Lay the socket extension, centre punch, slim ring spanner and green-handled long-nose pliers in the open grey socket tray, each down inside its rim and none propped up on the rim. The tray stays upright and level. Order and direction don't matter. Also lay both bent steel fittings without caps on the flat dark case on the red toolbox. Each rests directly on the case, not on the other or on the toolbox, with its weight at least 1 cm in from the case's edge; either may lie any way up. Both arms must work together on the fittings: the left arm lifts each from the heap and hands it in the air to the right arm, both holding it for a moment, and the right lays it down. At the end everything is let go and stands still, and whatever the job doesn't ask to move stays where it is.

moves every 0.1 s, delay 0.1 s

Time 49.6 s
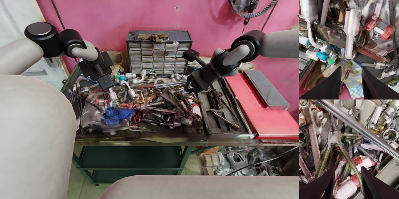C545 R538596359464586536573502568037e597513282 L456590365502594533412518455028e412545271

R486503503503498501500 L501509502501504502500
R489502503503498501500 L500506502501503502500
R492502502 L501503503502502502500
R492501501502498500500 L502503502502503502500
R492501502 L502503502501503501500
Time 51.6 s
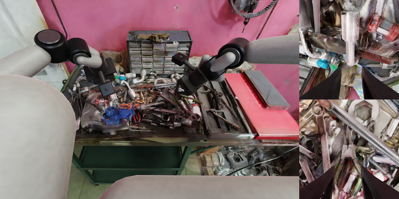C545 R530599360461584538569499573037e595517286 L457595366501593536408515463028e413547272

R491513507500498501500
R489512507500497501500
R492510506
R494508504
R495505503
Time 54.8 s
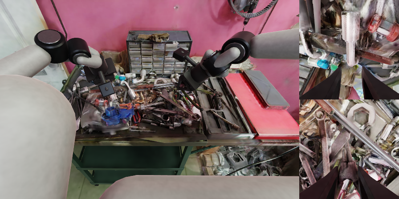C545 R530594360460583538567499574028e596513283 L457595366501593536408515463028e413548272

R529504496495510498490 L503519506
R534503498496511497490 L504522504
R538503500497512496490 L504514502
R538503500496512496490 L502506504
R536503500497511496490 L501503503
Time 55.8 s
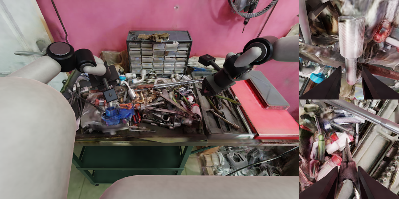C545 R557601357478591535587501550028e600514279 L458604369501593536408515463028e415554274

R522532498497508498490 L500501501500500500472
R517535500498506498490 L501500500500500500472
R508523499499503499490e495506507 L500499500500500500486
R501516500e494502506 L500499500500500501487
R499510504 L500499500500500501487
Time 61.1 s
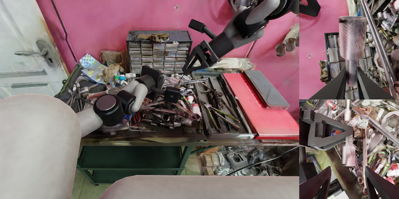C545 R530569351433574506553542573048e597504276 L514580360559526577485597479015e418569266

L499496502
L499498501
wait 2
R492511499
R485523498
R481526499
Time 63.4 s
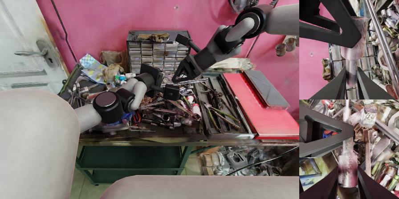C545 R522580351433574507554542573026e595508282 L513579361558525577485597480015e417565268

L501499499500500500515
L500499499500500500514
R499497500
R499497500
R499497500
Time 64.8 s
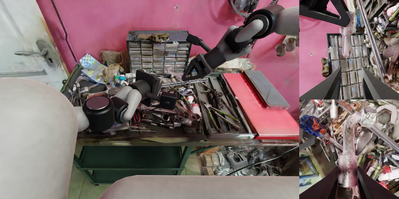C545 R535582357435575511558540571026e598509280 L507576351559525577485597480028e412546266

R534502509502506496490e511503492 L488501504496500510500
R540503511503507495490e512504491 L491505505493500511500e502473502
R528503507501505497490 L493502505496500508500e504475503
R527505506501505496490 L492500506497500508500
R530503508502505496490 L492499508496501509500
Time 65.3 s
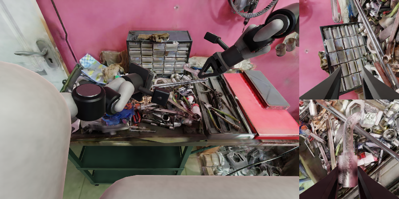C545 R548583360439577518565535567026e601510276 L503577353553538576472592473028e412533266

R540503511503507495490 L491504507494500511500
R531503509502506496490 L493501506497500508500e505482503
R528503508502505496490 L492501506497500508500e506480503
R531503509502505495490 L492501506496501510500
R539503511503507495490 L492498509496501511500
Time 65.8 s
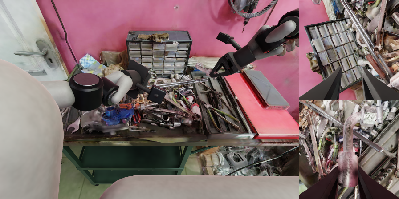C545 R563584365447580527573528562026e603510274 L499579355546553571457584466028e414527266

R529503508502505497490 L494500505497500507500
R528503508502505496490 L493501506497500507500
R532502510503505496490 L492503506495500510500e506486504
R538501512503507495490 L490502508495500512500e508484506
R528501508502505496490 L495498505497501508500
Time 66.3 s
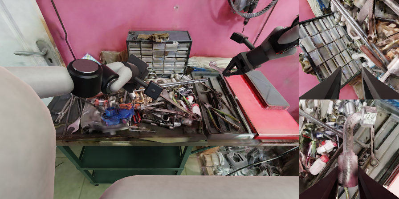C545 R576585368453582534580522556026e604511273 L495581357538564567446574460028e415523268

R527501508502505496490e505506499 L495499505497501507500
R532501510503505496490e506507499 L492503506494500509500
R540504509502507495490 L490503508494500511500
R531506504501506496490 L494499506497501507500
R527503506501505496490 L494501505497501507500
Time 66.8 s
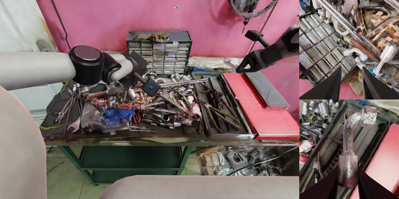C545 R593586373463583542587515547026e606513273 L492582360527574561435561455028e418519270

R531501510503505496490 L491502506495500510500e507492507
R538499513504507495490 L490501508495500512500e508491509
R526501508502505497490 L495498506497501508500
R526503507501504496490 L496502504496501507500
R530502510502505496490 L491504505495500510500
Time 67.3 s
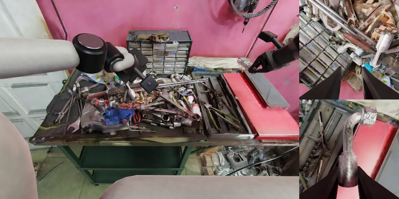C545 R607587376472583548591508540026e606515274 L489583362516582556427547451028e420517273

R537502512503507495490 L490502507495500511500
R524502507502504497490 L495500505497501507500
R522508506502503497490 L493502506497501509500
R526511509502504496490 L489504508495501512500
R530513508502505496490 L490504509495500512500
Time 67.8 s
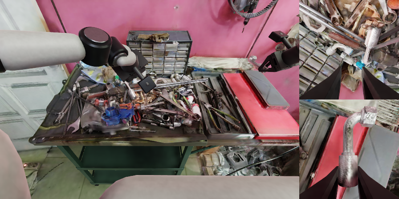C545 R621589381481582554595501532026e606518277 L484586364502588547420530448028e423517277

R525520505501504497490e502517508 L491506508495501511500
R520522505501503498490 L492508507496501511500
R517524502500502498490 L491509507496500510500
R514521500499502498490 L494507506497501507500
R506510501 L494508505497501507500
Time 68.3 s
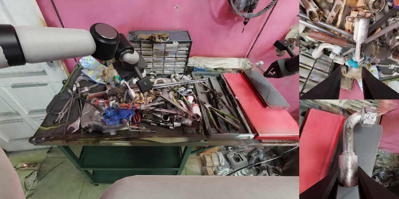C545 R632599382487582555597498525026e606525280 L481590367488590541416513447028e427519283

R500500503 L493510505497500507500
R500497503 L494511504497500506500
R500498502 L495510502498501505500
R501498501 L495508502498501505500
R501498501 L494508502498500505500
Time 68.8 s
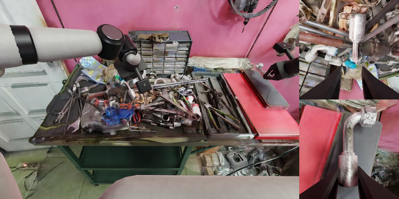C545 R632599382487582556597498525026e606526281 L479592369481590539416505447028e429520286

L494507503498500504500
R500498501 L494509501497500504500
R501498501 L495507501498500503500
R500498501 L498504500
R500498501 L498503500
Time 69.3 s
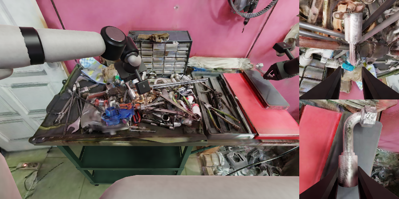C545 R632599382487582556597498525026e606526281 L478594370476590537416500447028e431521287

L497503499
R500498501 L497503500
L497503500
R500498501 L497502500
L497502500
L497502500
L497502500
L497502500
L498502500
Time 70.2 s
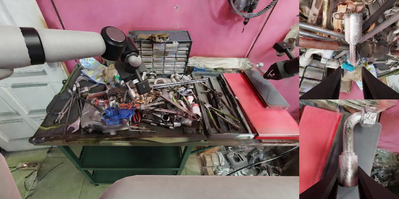C545 R632599383488582556597497526026e605526281 L478594370476590537415499447028e431521288

L499501499
L500501499
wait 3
R502509500 L500504500500499500500
R503518500 L500509499500497500500
R502521499 L498514502
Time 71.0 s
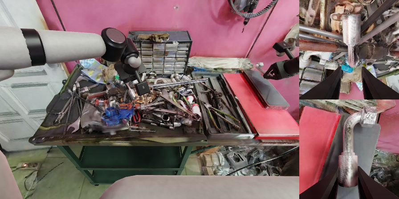C545 R633599384488582557597496526026e605526282 L478596369475590536416499446028e431522288

R500519498 L496516505
R500513499 L496513506
R500506501 L499510504
R500505500 L500507504
R500505499 L499505504
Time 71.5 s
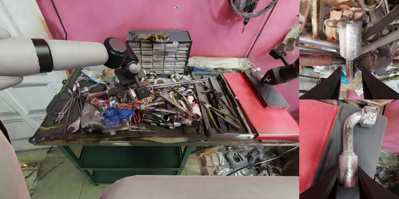C545 R633606383488582556597497526026e605530283 L476603371474590535417498444028e432525290

R500504498500500500517 L499504503
R500503498500500500517 L499504503
R500504498500501500516 L500503502500500500472
R501504497 L500501501500500500472
R500504497 L500501499500500499486
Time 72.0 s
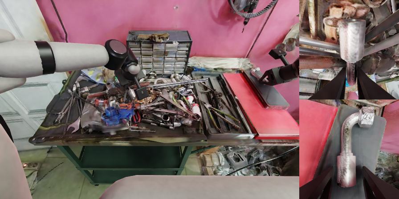C545 R633606384489581557597495526041e605530283 L475604372474590536417498444012e432526290

R499504498 L500501499500500499490
R499504498 L501501499500500499490
R500504497 L501501500500500499490
R500497497
R499490498
R499478497
R499469497
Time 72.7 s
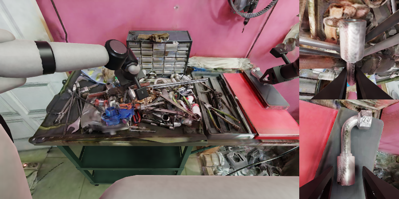C545 R633602384489581557596495526041e605528282 L475604372474590536417498444012e432526290

R487476493498498503500 L501497500
R472488488496495505500 L501494500
R462495485495493505500 L500491501
R473500487496496504500 L500491500
R475498488497496504508 L499483500
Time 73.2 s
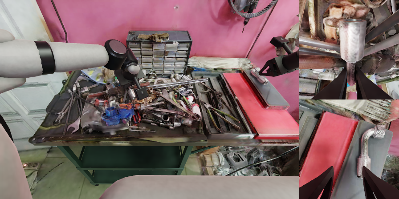C545 R620593381480582554594501534041e607521277 L475604372474590536417498445012e432525290

R473494486496496504508 L499473500
R467493484496495504506 L498464502
R475495489497496503500e505497491 L499468506
R476497488497496503500e505498493 L506473503504500496490
R475498485496496503500 L510477497505500492490
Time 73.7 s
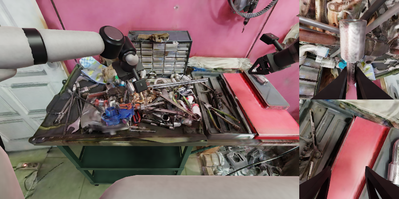C545 R607587378471581550591506542049e608517273 L475595372476590535417499445012e430521288

R470500481494495503500 L513473497506500489490
R475498488496496503500 L507475502506499492490
R474494490497496504500 L507477502506499493490
R471495486496495504500 L510480499506499491490
R464494484496494505500 L513478499507500489490
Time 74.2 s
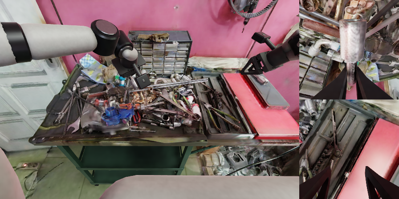C545 R594585372464583543586512549049e609515271 L481588369490590542418516446012e427519283

R474497488497496504500 L508481501505499492490
R476497487496496503500 L507484500505499492490
R472497484495495503500 L511485499506500490490
R462494484495493505500 L512486498506500489490
R473496488496495504500 L507488500505499492490
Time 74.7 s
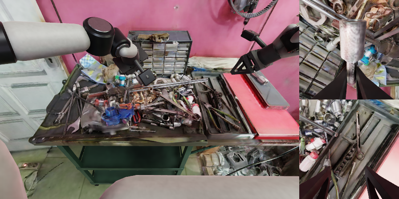C545 R580581367456582537581519556049e608513270 L486581369504586550421534449012e424518279

R473497487496496504500 L507492499505499492490
R468497484495495504500e502502501 L511493498505499490490
R462494483495493504500e501503502 L512494496505499489490
R474496489497495503500 L508496497504500493490
R476500487496496503500 L507496498504500493490
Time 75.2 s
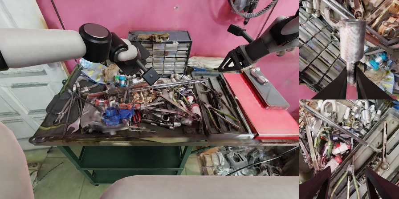C545 R566577364448580530574525562049e608512270 L490580368516581556427548451012e422518277

R470498484495495504500 L509496498505499490490
R462496482495493504500 L512496497506499489490
R472497488496495503500 L508497497504500493490
R474496488496496503500 L508497497504500493490
R470495486495495503500 L510495497505500490490
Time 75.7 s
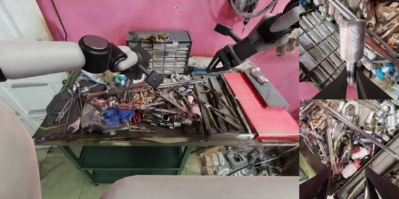C545 R553575359442578522567532567049e607512272 L495580366527574562435561455012e420521275

R464493484496493504500 L512495497506500489490
R471496487497494503500 L507497498504499492490
R474496488496495503500 L507497498504499492490
R470494486496495503500 L510495497505499491490
R464492485496494504500 L512496496505500490490
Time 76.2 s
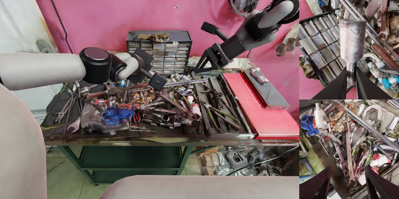C545 R540572354436576513560538571049e605512275 L500579365538563568446574461012e419524274

R472494487497495503500e497506509 L509497497504500492490
R488499493497498501500e500506506 L511497497505500489490
R497503495 L516494496508500485490
R501508494497500500500 L512497496505500490490
R500506495 L510497497504499492490
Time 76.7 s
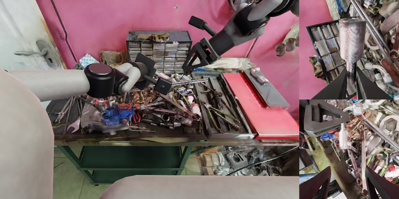C545 R530568352433574509554540574049e603512278 L505580363549549572461586468012e418529275

R501505496 L512495497506500490490
R501505496 L515492496507501489490
R501504496 L508496498504500494490e503501504
R501504496 L507494499504500495490e504498505
R501505496 L508492500504500494490
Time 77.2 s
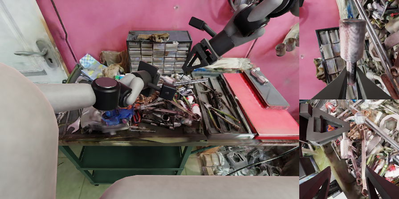C545 R530568351433574508554541574049e603513278 L510581360555538575473593473012e418535276

R501505497 L507490503505499493490
R501504496 L507494501504499493490
R501504496 L507496500504499493490
R500504496 L504496501503500495490
R501504496 L501496502
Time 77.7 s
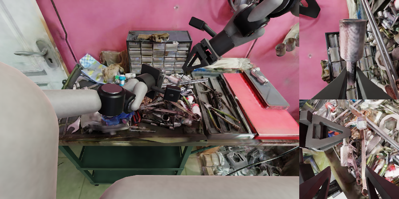C545 R530568351433574508554541574049e603513278 L514580359558527577484596478012e419537278

R501504496 L499494504
R501504496 L500493503
R500504496 L500493503
R500504496 L500494503
R500504497 L500494503
R500503497 L500496501
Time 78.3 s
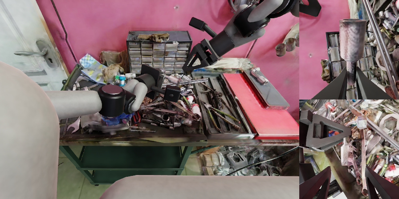C545 R530568351433574508554541574049e603513278 L513580360558526577485597479012e419538278

R500503497 L500496501
R500503497 L500496501
R500503497 L500497501
R500503497 L501496501
R500502498 L501496501
L500496501
L500497501
L500497501
L500497501
R491512498499497500500 L500496501
R483524496499494501500 L500496501
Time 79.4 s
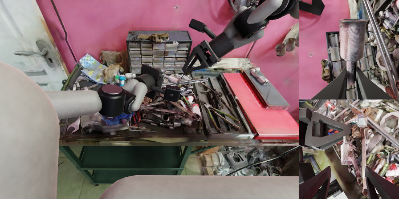C545 R530570351433574507554542573049e603514279 L513580360558526577485597479012e419538278

R486522496499495501500 L500497501
R488516498 L501497501
R488512502 L501497501
R488510503 L500498501
R490509502 L500498501
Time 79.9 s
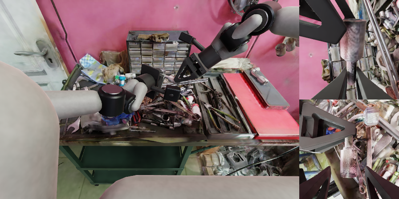C545 R523579349432573503549543575049e602518282 L513579360558526577485597479012e419538278

R496506501500500500460 L500498501
R498501503501500500460 L500498500
R501500503501500500465 L500498501
R500499501501500500476
R499499501500500500476
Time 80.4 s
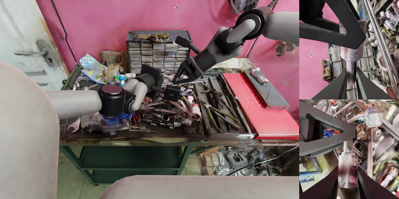C545 R522581350432573503550543575025e601520284 L514579360558525577485597479012e419538278

R500499502501500500476
hold
hold
R499499502
R499499502
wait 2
L500499500500500500518
L500499500500500500518
L500500499500500500515
L500502498
R500498501 L501502498
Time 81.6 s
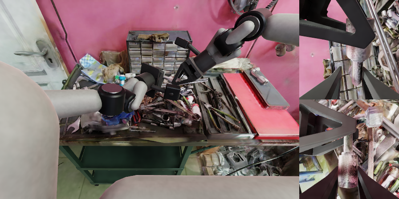C545 R522582349432573502549543575025e601520284 L513578360558525577485597480028e419538277

L501502498
L501502498
L500502498
L500502498
R510501508 L495499492
R520502515 L490497485
R531503515500503499490 L484495477
R536504509501506498490 L481492474
R529502504501505498490 L485493480
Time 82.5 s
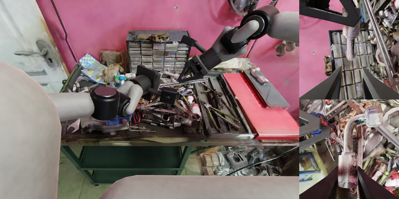C545 R531582354433574506552541575025e603519282 L509577353558525577486597480028e416534273

R530503501501506497490 L487496491
R533503498501507497490 L488499497
R538502497502508496490e515496479 L489498498
R526500499501506497490e510499486 L492500499
R524500499501505497490 L491499499
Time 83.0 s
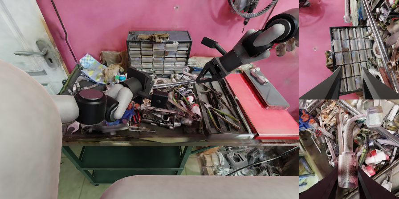C545 R546583355437576515561537570025e608517274 L504576351558525577485597480028e414529267

R530503497501506497490 L489499499
R540503497502509496490 L485499500
R528502499502507497490 L490500501
R524502498501506497490 L490499501
R527502498502506497490 L489499500
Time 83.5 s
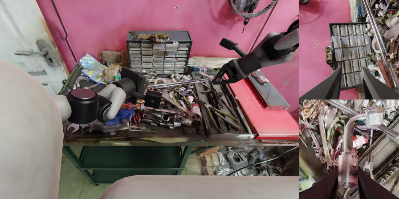C545 R560584354443579523570532563025e611515267 L500576351559525577485597480028e413527264

R537502497502508496490 L485499501
R527501498501506497490 L489500501
R524501498501506497490 L495499500
R529501499502507497490
R539502498502509496490
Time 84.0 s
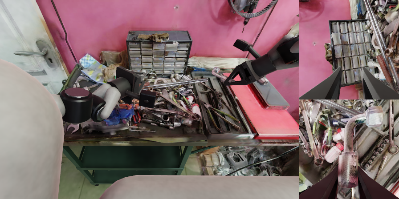C545 R574584353451581532579526556025e613513261 L496576351558525577485597480028e413525262

R527502498501506497490
R525502498501505497490
R532503499502507497490
R542503499503509495490
R531502498501507496490
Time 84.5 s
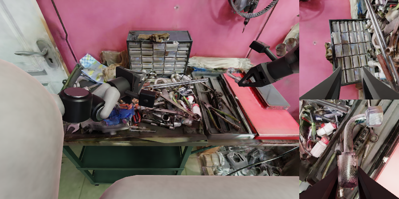C545 R588585353458582540585520548025e614511256 L496576351558525577485597480028e413525262

R527502498501506497490
R532502499502507497490
R542502498502509496490
R531502497501507496490
R528503498501506496490
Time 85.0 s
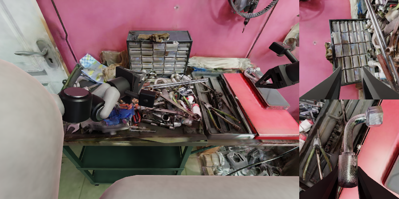C545 R603586351468583546591515538025e614510252 L496576351558525577485597480028e413525262

R533503499502507496490
R540503499502509496490
R542509498502510495490
R537513499502508496490
R529514498501506497490
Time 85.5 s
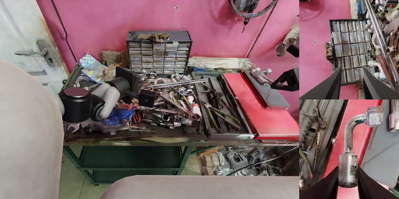C545 R618588353478581554596508528025e615511250 L496576351558525577485597480028e413525262

R519509497500504498490
R513510498500503498490
R512509501
R513511501500502498490
R510510500500502499490
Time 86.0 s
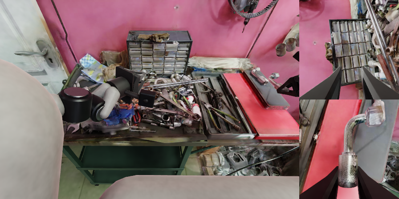C545 R625593351482582555597505523025e615512251 L496576351558525577485597480028e413525262

R506508501
R507507500
R508505501501502499490
R507505501
R507506500
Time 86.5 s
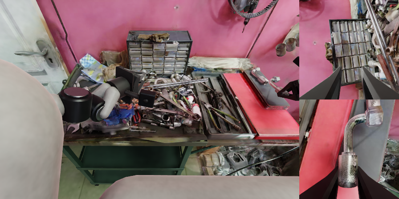C545 R628598352484582555598505522025e616514252 L496576351558525577485597480028e413525262

R505504500
R502501500
R501499500
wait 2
R505508498500499499490
R509518496500498499490
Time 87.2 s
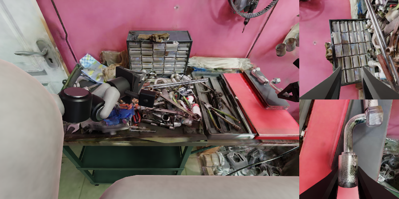C545 R629599352484582556598504521025e616515253 L496576351558525577485597480028e413525262

R509520495
R502518495
R498511498
R501505501
R503504501
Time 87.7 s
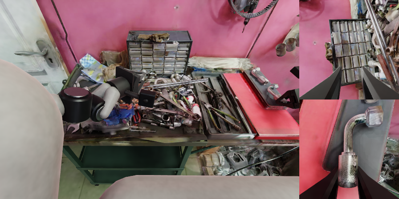C545 R631606350484582555597504522025e616518255 L496576351558525577485597480028e413525262

R502504500
R501501500500500500518
R501499500500500500518
R502499500500500499517
hold
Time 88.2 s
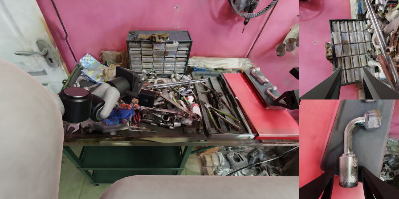C545 R631607351484582555597504523041e616518255 L496576351558525577485597480028e413525262

hold
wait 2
R501493499
R501486499
R499475500
R500467499
